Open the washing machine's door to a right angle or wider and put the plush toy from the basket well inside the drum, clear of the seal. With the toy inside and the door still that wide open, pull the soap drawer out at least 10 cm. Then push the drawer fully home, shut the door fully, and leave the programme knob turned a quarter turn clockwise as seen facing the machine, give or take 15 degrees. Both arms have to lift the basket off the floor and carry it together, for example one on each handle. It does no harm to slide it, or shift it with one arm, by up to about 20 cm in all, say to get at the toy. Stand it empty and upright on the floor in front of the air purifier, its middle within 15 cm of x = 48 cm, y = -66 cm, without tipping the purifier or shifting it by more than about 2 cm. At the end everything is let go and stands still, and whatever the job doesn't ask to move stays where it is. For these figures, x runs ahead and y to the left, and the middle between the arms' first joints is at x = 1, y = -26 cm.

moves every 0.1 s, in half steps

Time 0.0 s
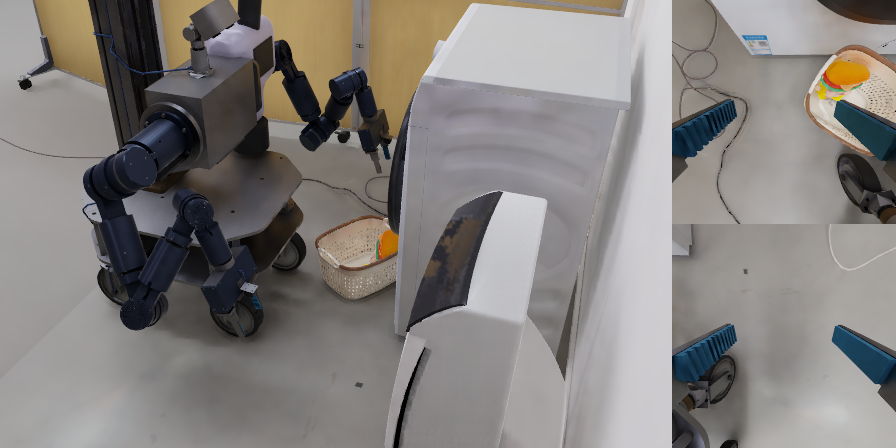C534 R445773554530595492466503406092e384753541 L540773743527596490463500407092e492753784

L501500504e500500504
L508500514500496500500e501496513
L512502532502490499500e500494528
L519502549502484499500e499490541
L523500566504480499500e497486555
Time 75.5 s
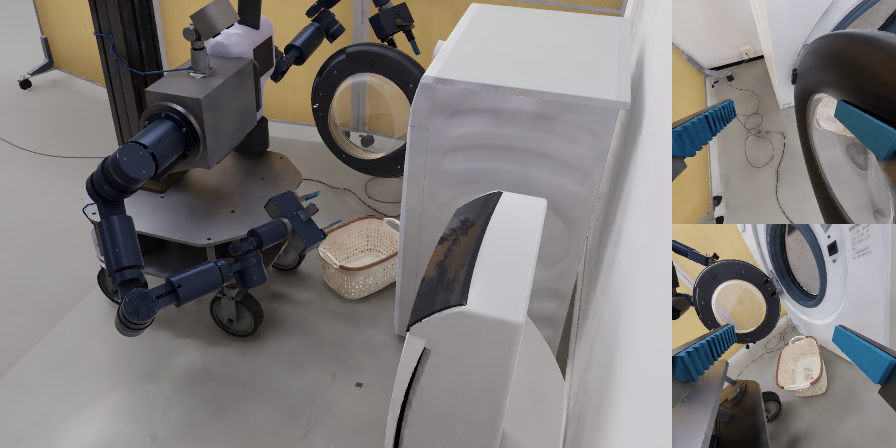C534 R493740630565515575559553438092e389737527 L560691774545582463437499422093e485672836

L497500499
hold
hold
L491500493
L480500486499498498500
L478498487
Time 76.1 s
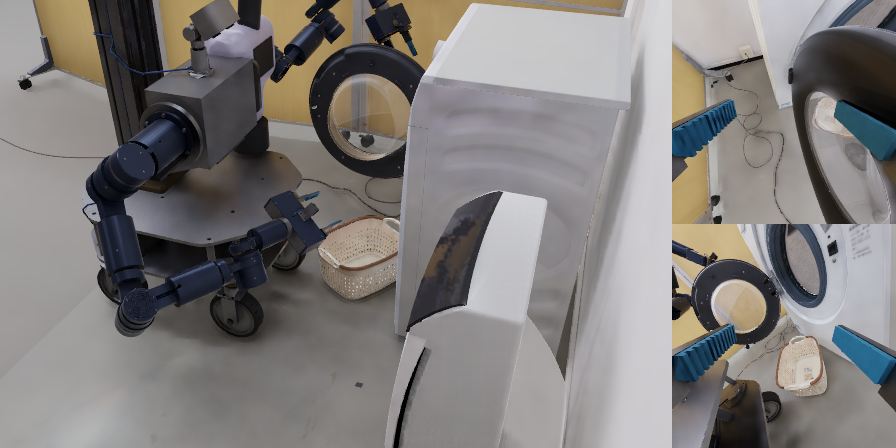C534 R493740630565515575559553438092e389737527 L557691772545581463438500422092e485672837

L483500489499498498500
L482500487
L478500487499498498500
L477500485
L482500487499498498500
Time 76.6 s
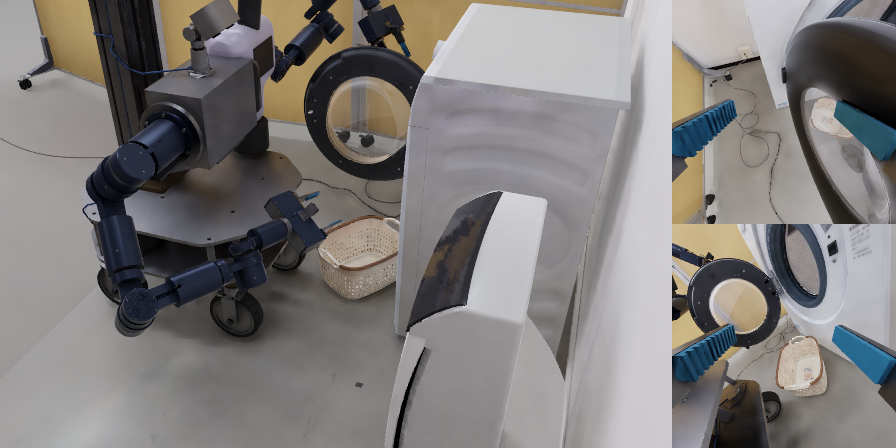C534 R493740630565515575559553438092e389737527 L552691769547580464439500420092e484673838

L482500487
L481498484499498498500
L480498482
L480500482499498498500
L484500485
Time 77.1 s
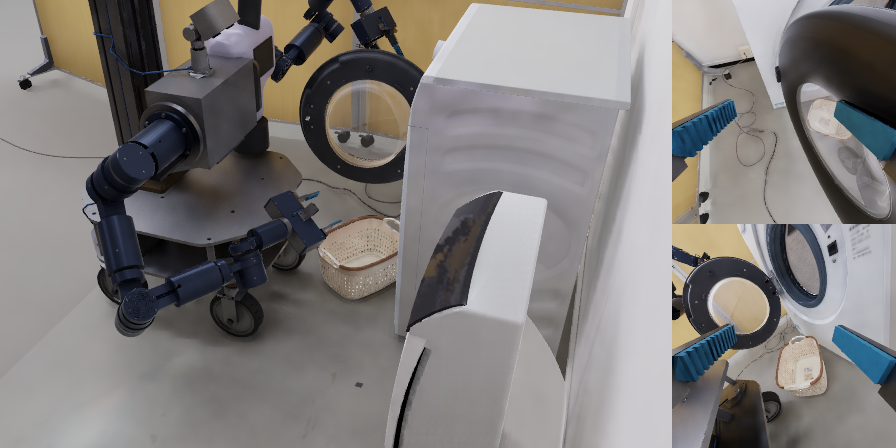C534 R493740630565515575559553438092e389737527 L546691765549580464442500419092e483673838

L484498485499498498500
L482498481
L483500479499498498500
L483500479
L483498479499498496500
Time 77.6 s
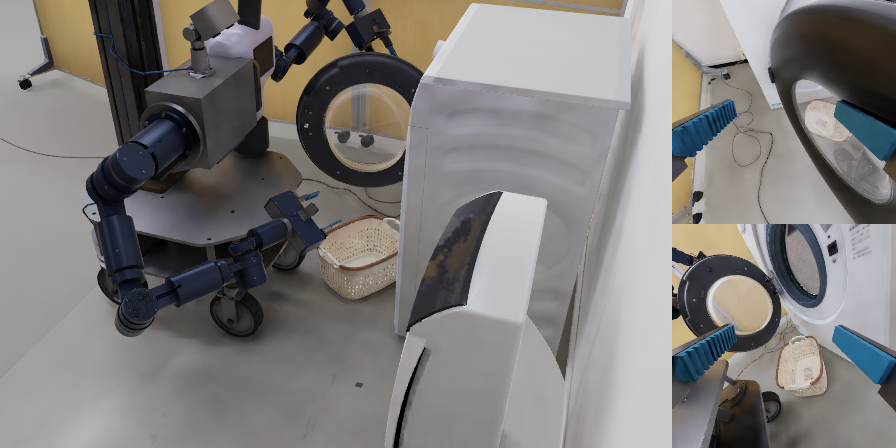C534 R493740630565515575559553438092e389737527 L542691760551578465444500417092e483672837

L491498486
L492500486
L488500479
L487498477499498498500
L487498477
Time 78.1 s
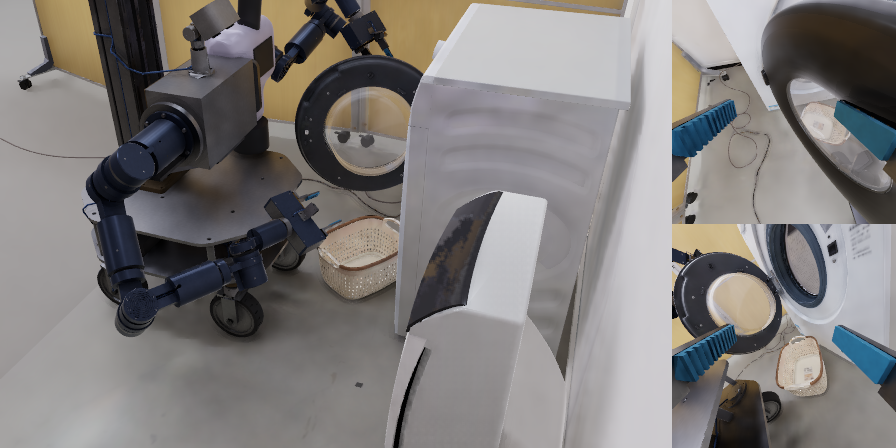C534 R493740630565515575559553438092e389737527 L539690755553577465445500417092e484669836

L486500475499498498500
L492500484
L494498483
L491500478499498498500
L493500475
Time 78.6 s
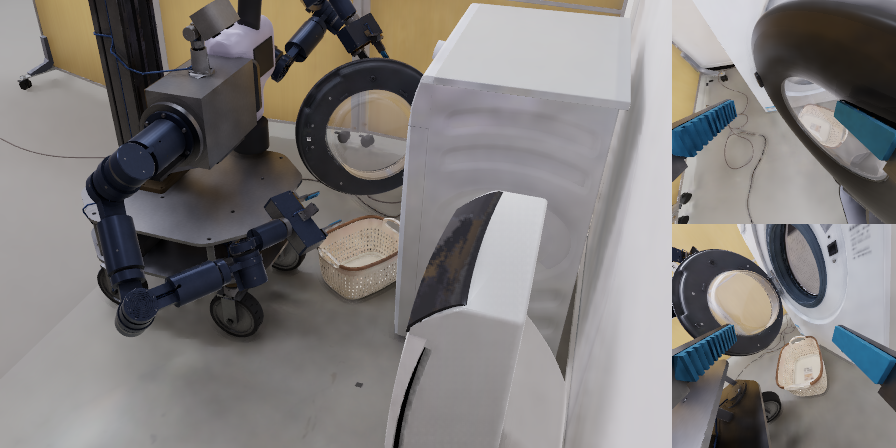C534 R493740630565515575559553438092e389737527 L536690749554576465446500416092e485665834

L492498473499498498500
L492498473
L492498473499498498500
L495500481e514494486
L497500482499500498500e516496485
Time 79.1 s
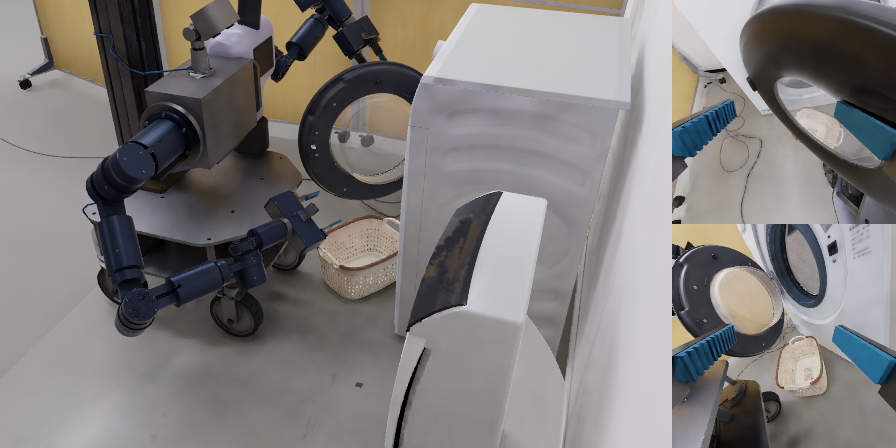C534 R493740630565515575559553438092e389737527 L534690742556575465448500415092e488661830

L497502475499498498500
L498500473
L497498471499498498500
L496500472
L498500473499498498500
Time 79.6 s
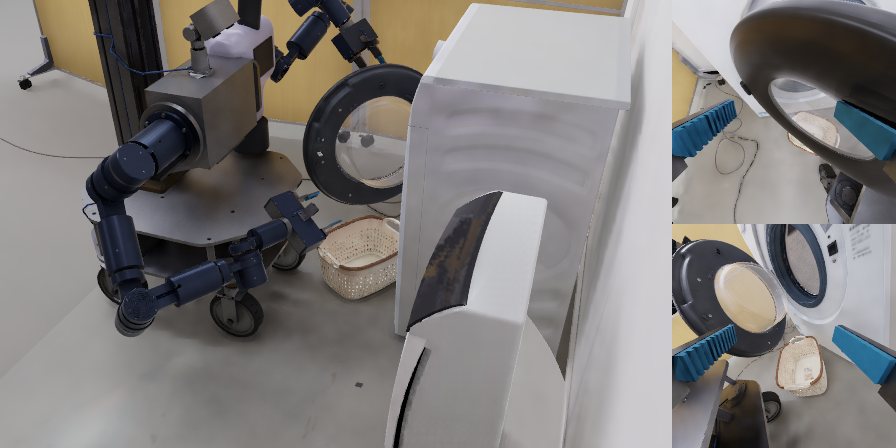C534 R493740630565515575559553438092e389737527 L534689735558574466450500413092e490656825

L498500479
L500500478499498498500
L503500473e520490473
L502500471501500497500e522492472
L503502473499498498500
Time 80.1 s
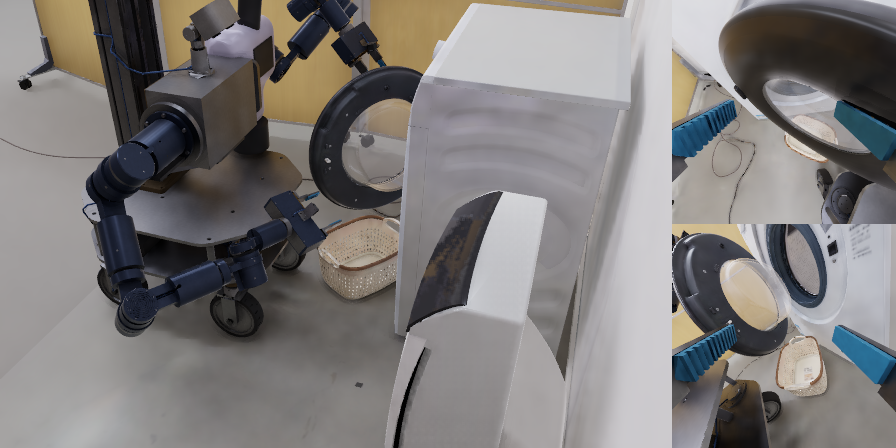C534 R493740630565515575559553438092e389737527 L534690728560573467452500412092e494652819

L505500473
L505498473499498498500
L502500478
L504500477
L508500476499498498500
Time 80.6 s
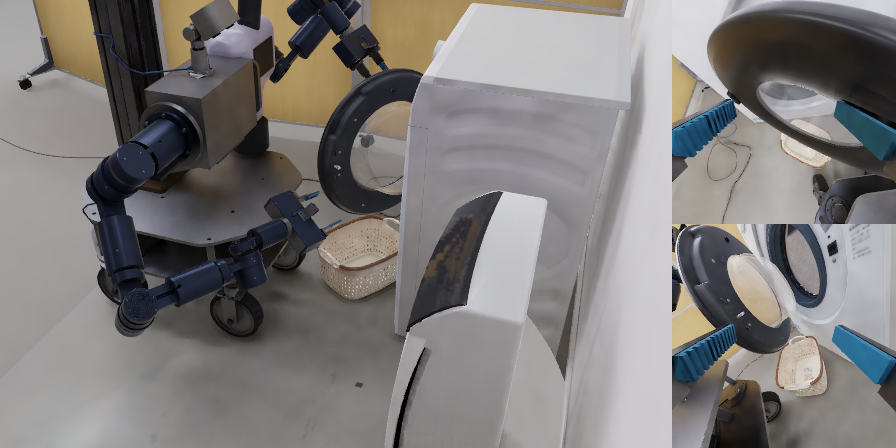C534 R493740630565515575559553438092e389737527 L535689721562571467453500412092e496648813

L509500473
L509500473499498498500e516496470
L508500476e518496469
L508500476499498498500
L507500478
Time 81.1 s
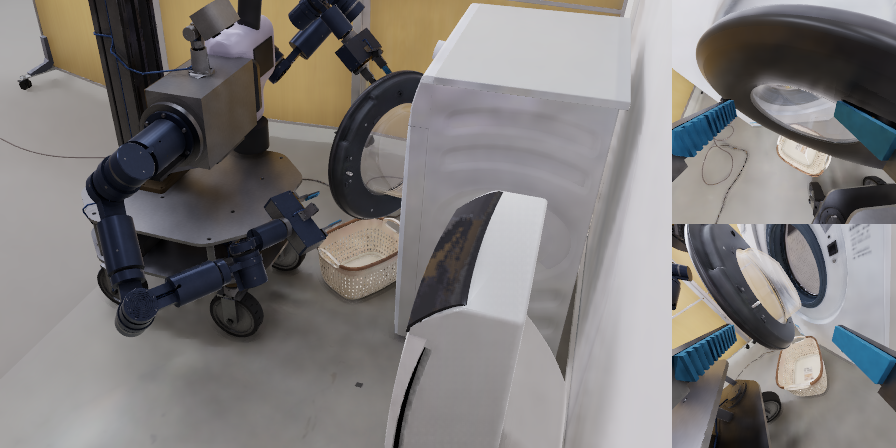C534 R493740630565515575559553438092e389737527 L537689715564570468455500411092e499645806

L509500477499498498500
L513500478
L515500477501498497500
L514500475
L514500475499498498500
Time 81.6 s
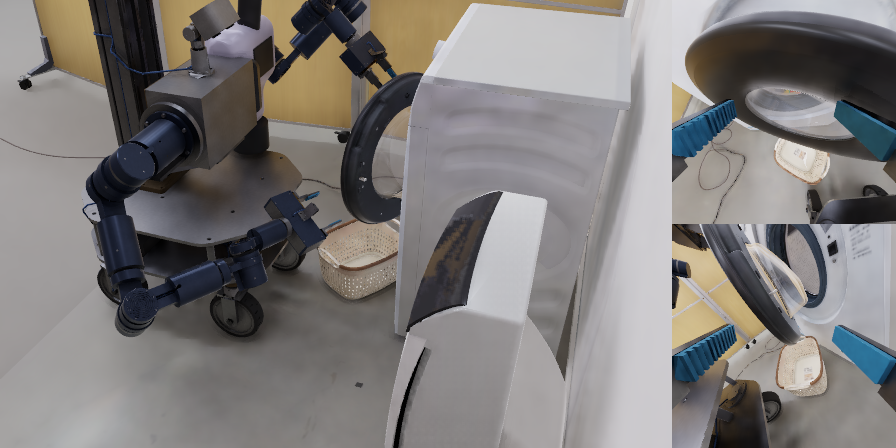C534 R493740630565515575559553438092e389737527 L541689708566569469457501410092e501643800

L514500475
L510498481
L513500482499498498500
L518500480
L518500480499498498500
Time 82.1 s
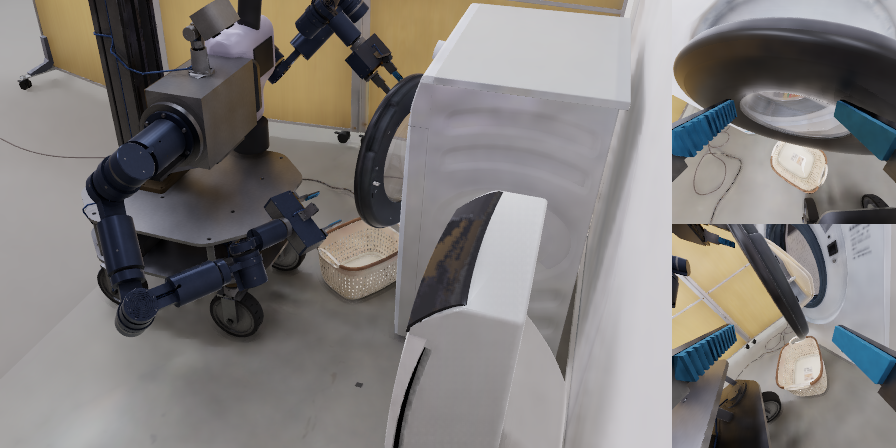C534 R493740630565515575559553438092e389737527 L545688703567568470459500409092e502642794

L518500480
L517500478499498498500
L517500478
L515500484
L516500485499498498500
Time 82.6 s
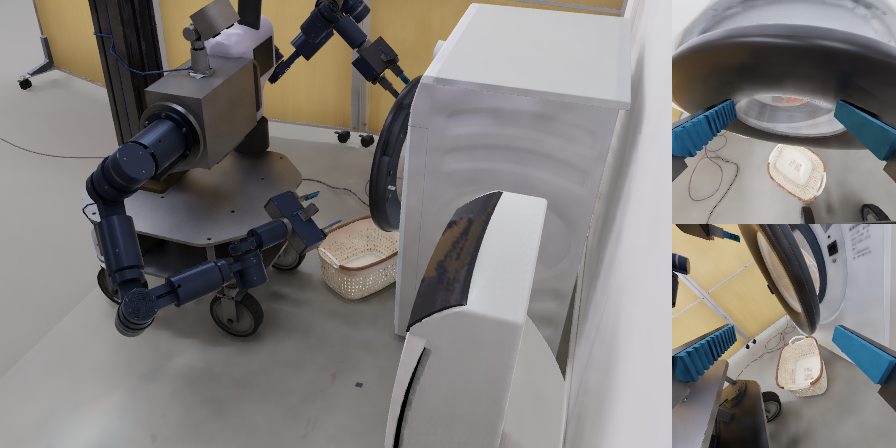C534 R493740630565515575559553438092e389737527 L550688698569567470460500408092e503641789

L520500484
L521500483499498498500
L521500483499496498500
L521500483
L521500483499498498500
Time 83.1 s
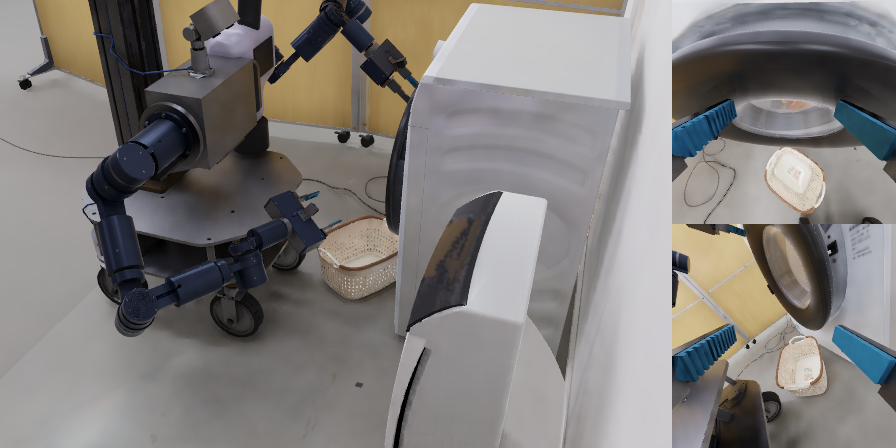C534 R493740630565515575559553438092e389737527 L556688693570565472463500407092e504641784

L518500485
L512500491
L507500497
L506502498
L506502498
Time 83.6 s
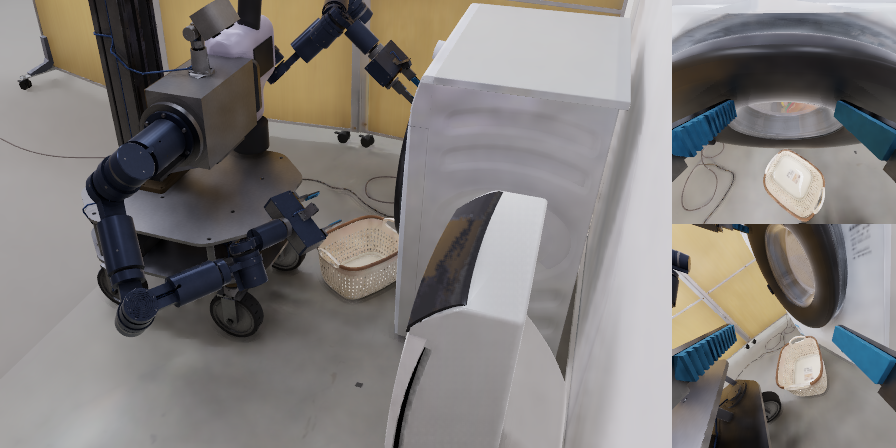C534 R493740630565515575559553438092e389737527 L558688691571565472463500407092e505642782

L506500498
L506500498
L506500498
L506500498
hold
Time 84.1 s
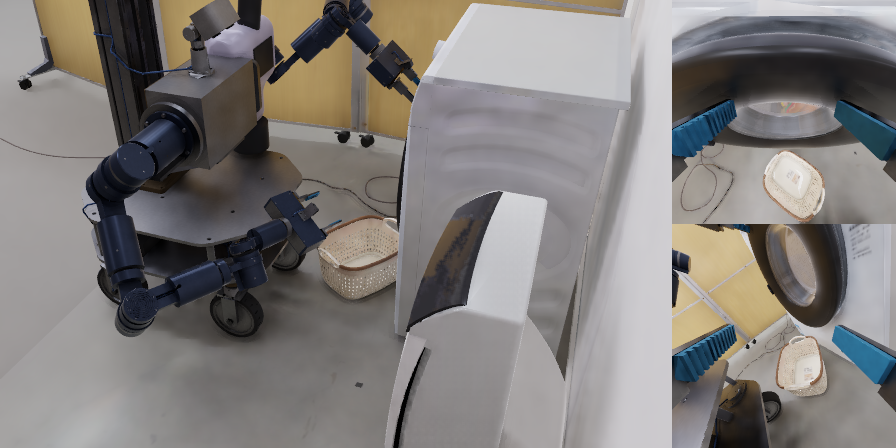C534 R493740630565515575559553438092e389737527 L559688691571565472463500407092e505642781

hold
L496492500496498495500
L488480502492496495500
L486476503492496495500
L486476503491496493500
L488480502492496495500
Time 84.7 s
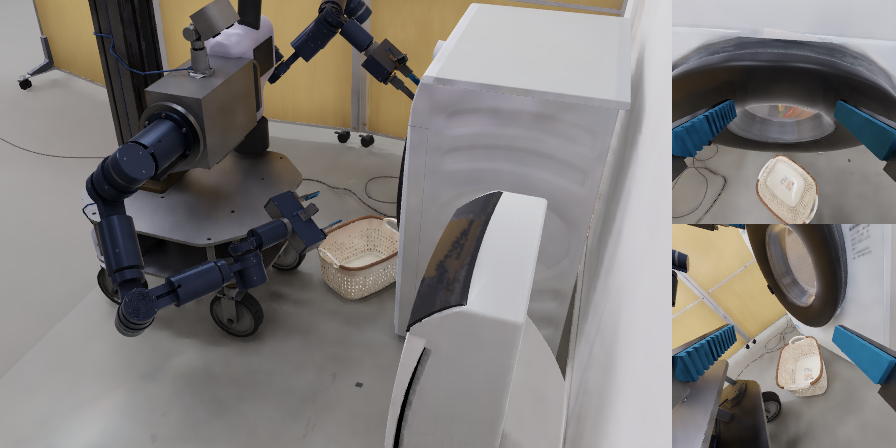C534 R493740630565515575559553438092e389737527 L556684691575560470466495406092e504640783

L489480504494496496500
L485478506492496495500
L484478504491496493500e498500507
L486478503492496495500
L488482502492498497500
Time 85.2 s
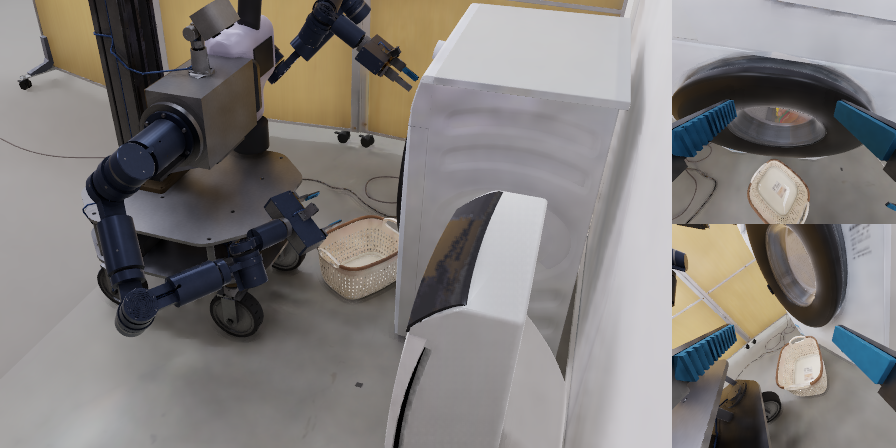C534 R493740630565515575559553438092e389737527 L553678692578554468470489405092e503639784

L486480503493498494500
L485478506492496495500
L484478504492496495500
L484476504492496495500
L488480502492496495500
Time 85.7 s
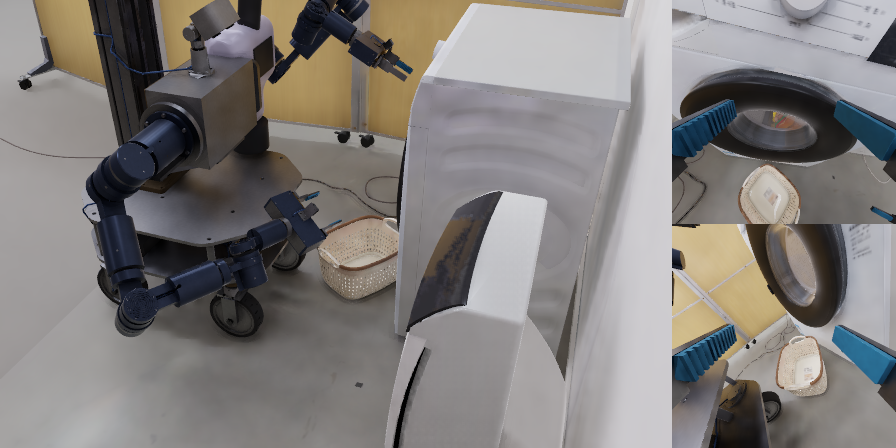C534 R493740630565515575559553438092e389737527 L549672693582547468473482405092e501638785

L494490500
L500498500
hold
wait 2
L502494499496498500500e500500500
L511480496485494499500e500500500
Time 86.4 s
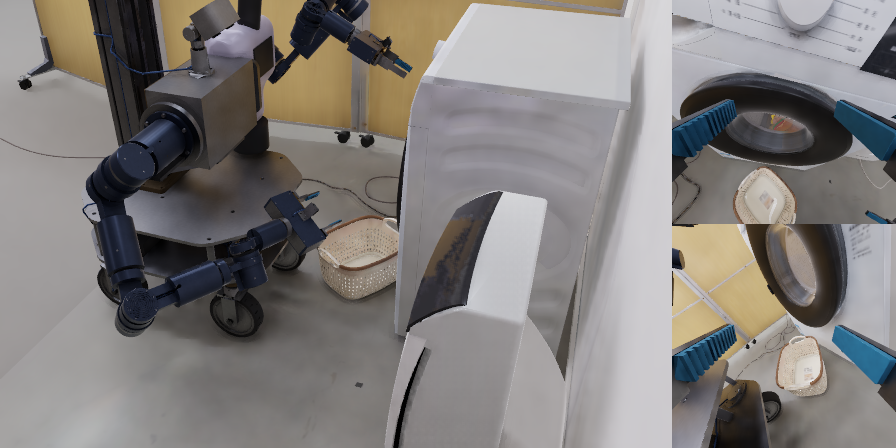C534 R493740630565515575559553438092e389737527 L549670693583544467474478406092e501637785

L523464493470488501500e501502502
L529450491459484499500e503502501
L531444492454482498500e503504501
L532444494452484499500e503504501
L528448496457488499500e503504503
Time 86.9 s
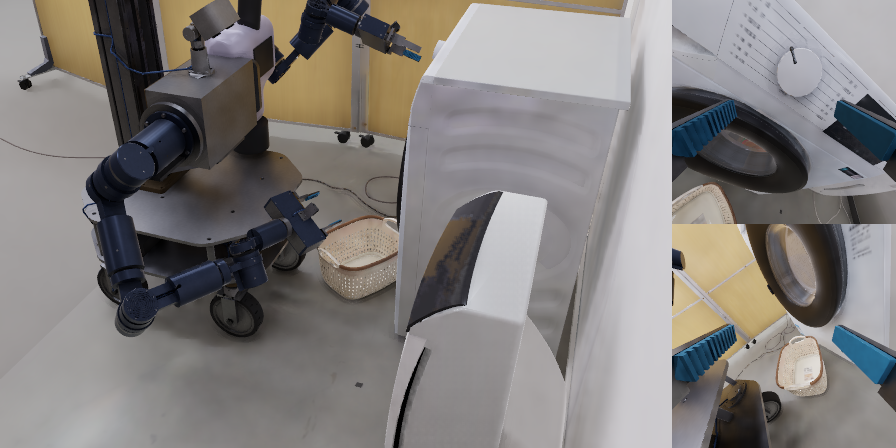C534 R493740630565515575559553438092e389737527 L556656691589529465487442420092e501638785

L523458498467490498500e503502501
L515476499480494499500e502502499
L504492499494498500500e500502500
hold
hold
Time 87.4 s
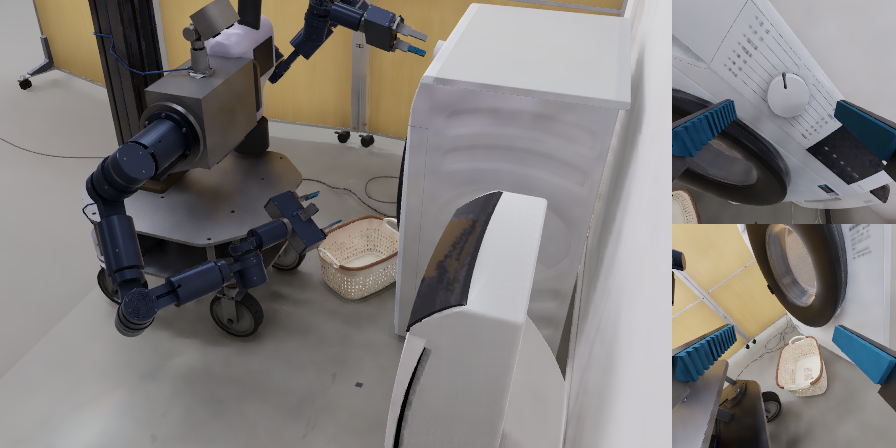C534 R493740630565515575559553438092e389737527 L559651691590525465490432428092e501638786

hold
hold
L511504496500500500468
L522506491500500500468
L524506491500500500486
L524508491
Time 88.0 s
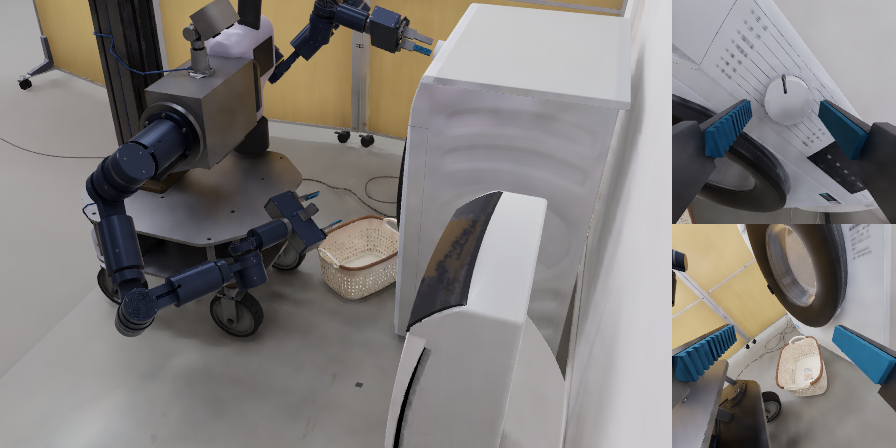C534 R493740630565515575559553438092e389737527 L563652690590524465491431428063e503639785

L524508491
L524508491
L524506491
L512504493500500500490
L501502497500500500490
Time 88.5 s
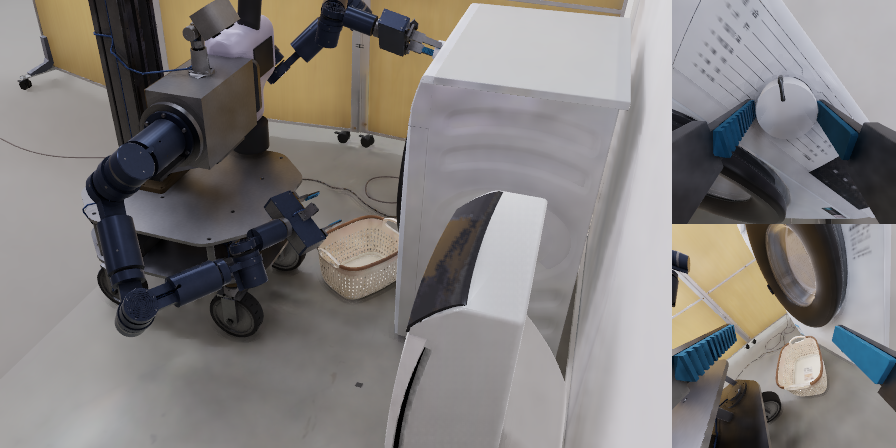C534 R493740630565515575559553438092e389737527 L568653687590524464490431428055e504641783

hold
hold
hold
hold
L500500500500500500490
L500500500500500500490
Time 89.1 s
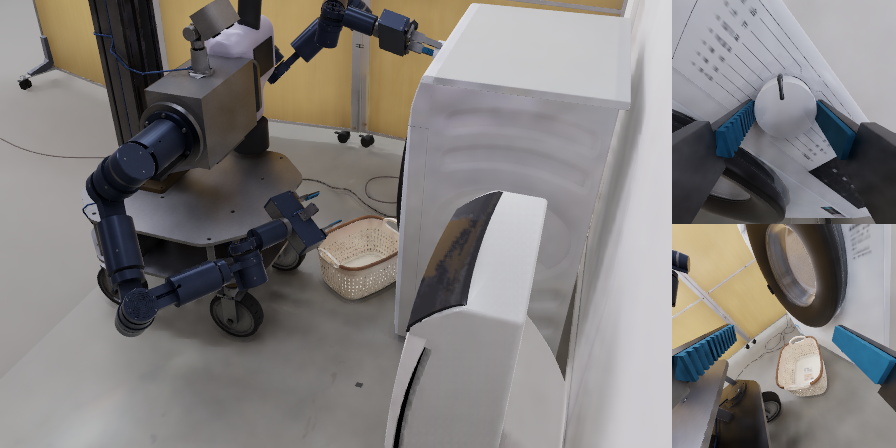C534 R493740630565515575559553438092e389737527 L568653687590524464490431428053e504641783

L501500502500500500491
L500500500500500500491
L500500500500500500491
L500500500526508490490
L500500500554514479490
L500500500558516478490
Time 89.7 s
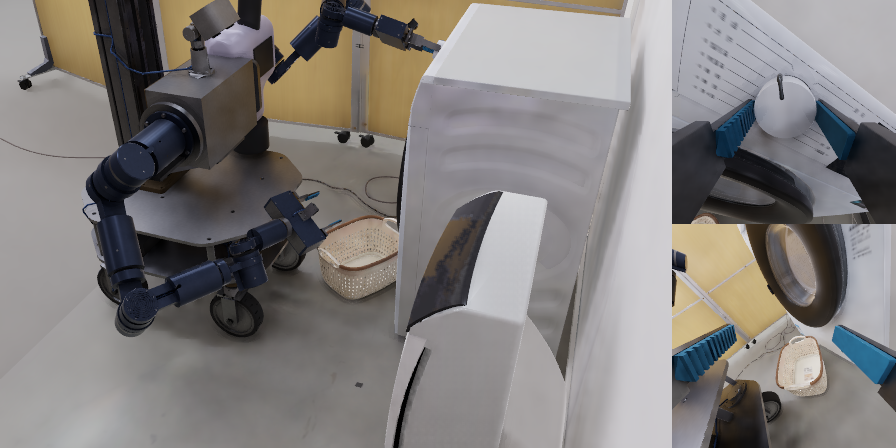C534 R493740630565515575559553438092e389737527 L568653687590524465478455414053e502639783

L500500500558516478490
L501498502557516476490
L500498500555516477490
L500500500556516479490
L500500500558516478490
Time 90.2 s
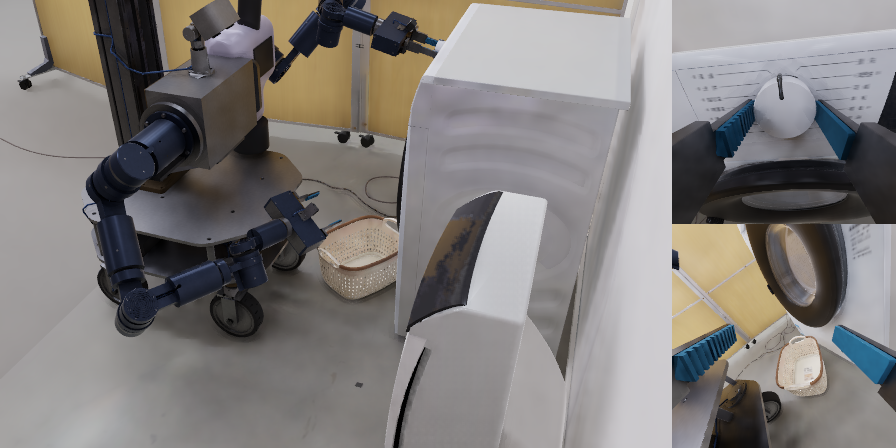C534 R493740630565515575559553438092e389737527 L568653687590524464460515409053e498634784

L499498498558514478490
L499500498558514478490
L500500500557516476490
L500498500557516476490
L500500500530508489490
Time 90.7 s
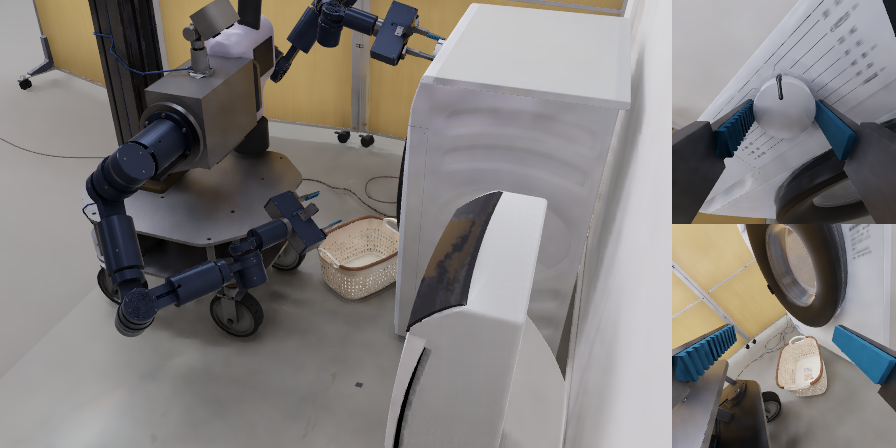C534 R493740630565515575559553438092e389737527 L569652687591523465459566437053e493630784

hold
L500500500500500500523
L500500500500500500523
L500500500500500500509
hold
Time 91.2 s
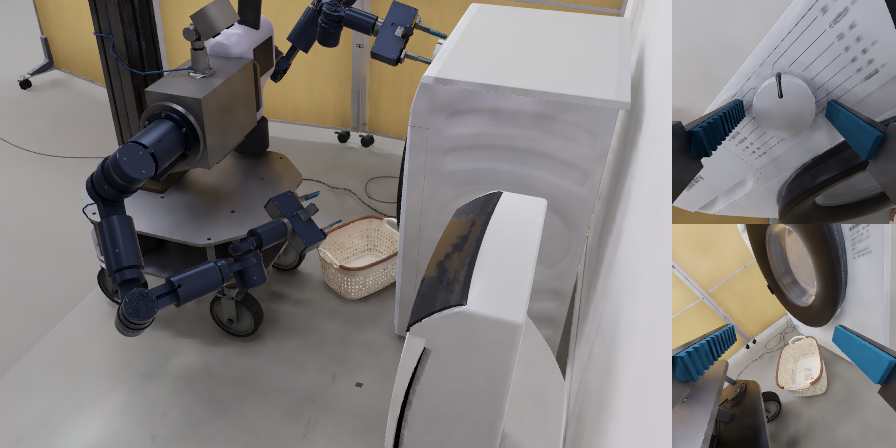C534 R493740630565515575559553438092e389737527 L569653688591524465459566438076e493629784

hold
hold
L491496504500500500517
L483492506500500500517
L483492506
L485494506
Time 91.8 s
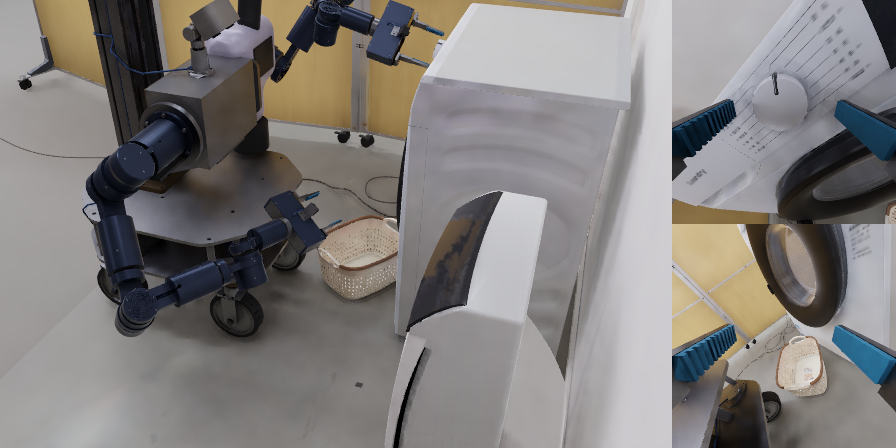C534 R493740630565515575559553438092e389737527 L566653688590524465458567438093e492628784

L487494505
L489492504
L489494504
L491494504
L491496504
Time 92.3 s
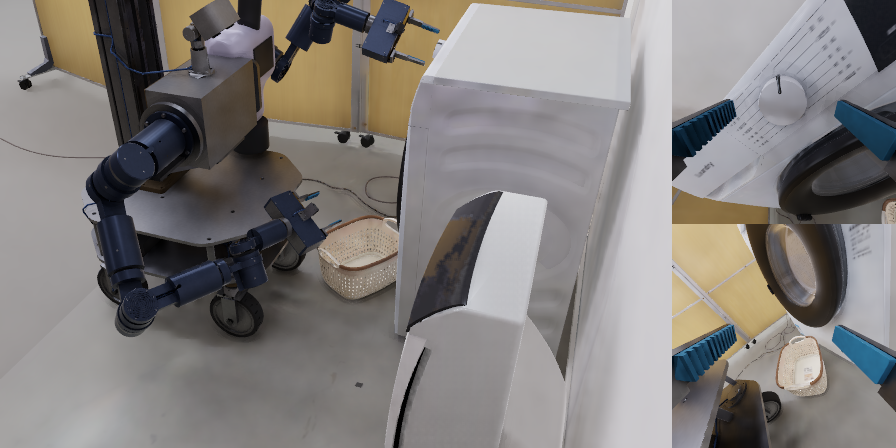C534 R493740630565515575559553438092e389737527 L563651689590524465458566438093e490627785

L491496504
L493496503
L494496502
L494496502
L494498502
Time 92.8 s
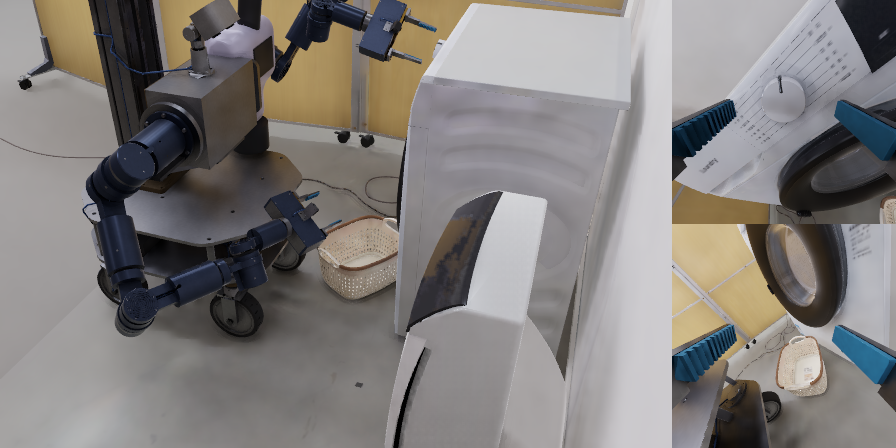C534 R493740630565515575559553438092e389737527 L561650690590524465458566438093e489627786

L496498501
L496498501
L496498501
L496498501
L495498504
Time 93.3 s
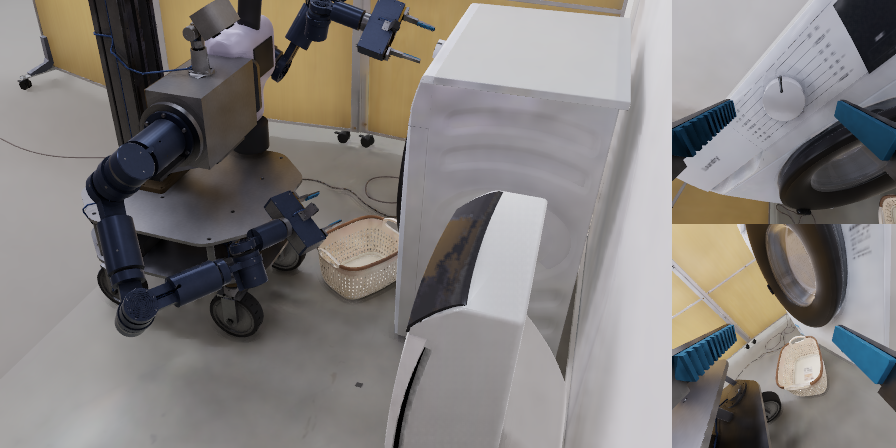C534 R493740630565515575559553438092e389737527 L560650690590524465458566438093e488626786

L495498504
L496498501
L496498501
L496498501
L496496501
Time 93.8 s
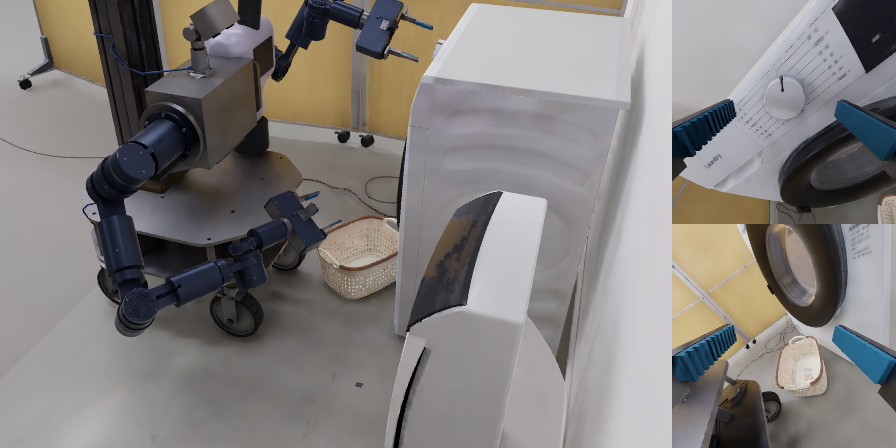C534 R493740630565515575559553438092e389737527 L559649691590524465458566438093e488626787

L496496501
hold
hold
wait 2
L499500496500502500500e501502504
L499494487499508498500e507506506
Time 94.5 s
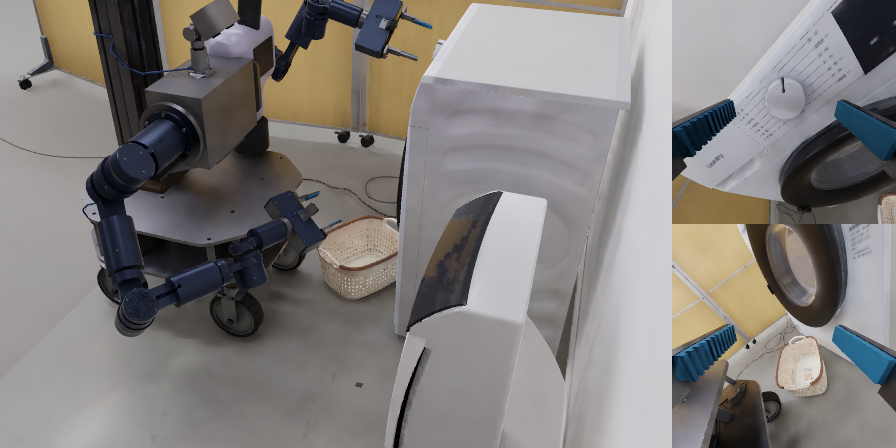C534 R493740630565515575559553438092e389737527 L558648690590524464458567439093e488626788

L501488474499514496500e514512510
L498484462498518494500e521518509
L497478454496524491500e526524512
L495470448496528489500e531530518
L491464448496532484500e535536519
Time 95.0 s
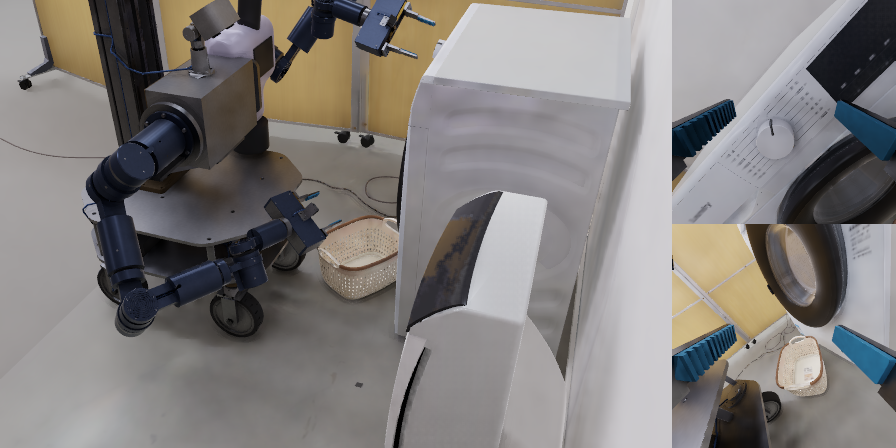C534 R493740630565515575559553438092e389737527 L557642678581515444451569447093e494633791

L487460449497534480500e537544524
L485456456496534478500e537548524
L482456464496534474500e535554530
L482458475499534468500e534560532
L481464488502532465500e531564535
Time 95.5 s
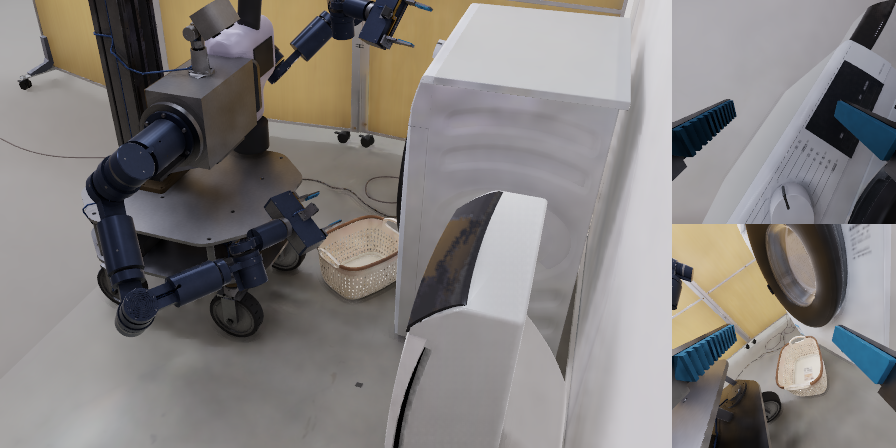C534 R493740630565515575559553438092e389737527 L551630668560495420456582462093e503647799

L478474500503530463500e525568538
L478486510504528460500e521570539
L480504520508524454500e514570542
L483524528514520452500e507570542
L485546534518516452500e501570542
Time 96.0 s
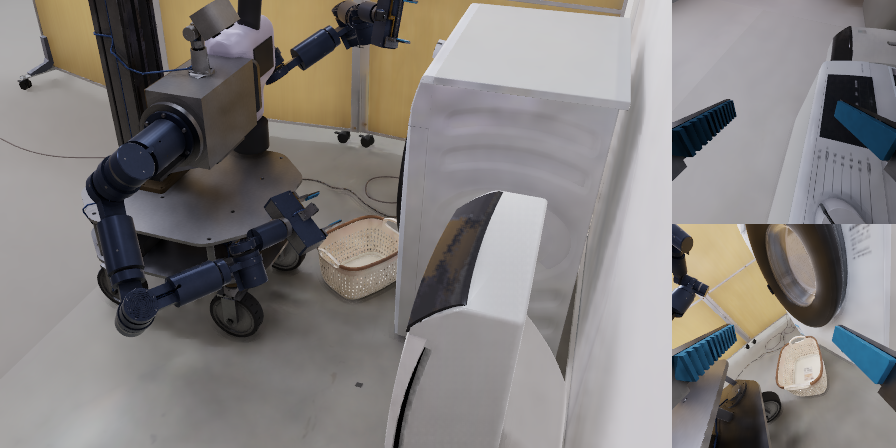C534 R493740630565515575559553438092e389737527 L545630673534483407488597478093e508665810

L491568538522514455500e495570543
L495590543526512456500e489564545
L499610548530510456500e484566542
L505630552536508459500e478560543
L508642555539506462500e473552540
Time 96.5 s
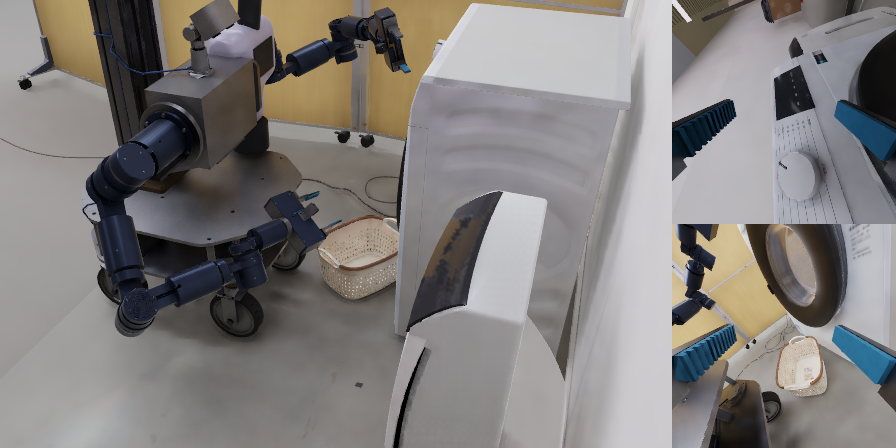C534 R493740630565515575559553438092e389737527 L544658685519500402529595506093e504682822

L511652562542506465500e470544539
L512658570543506473500e467540538
L512656577543506477500e466534534
L510652582544506481500e467528532
L507642585542504486500e468522527
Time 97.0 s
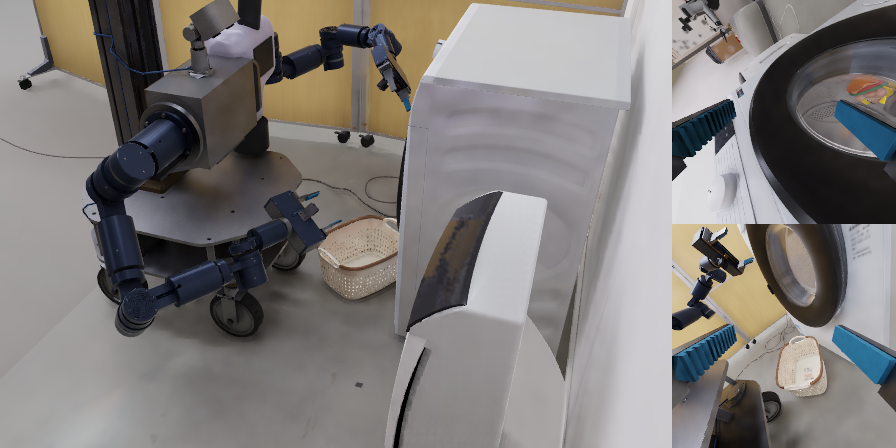C534 R493740630565515575559553438092e389737527 L547699705517535408553576539093e495692831

L504628584538504488500e469518525
L503612580535504491500e474514521
L500594573530504495500e478510515
L498574561525504497500e483506513
L497552544517502500500e488504509
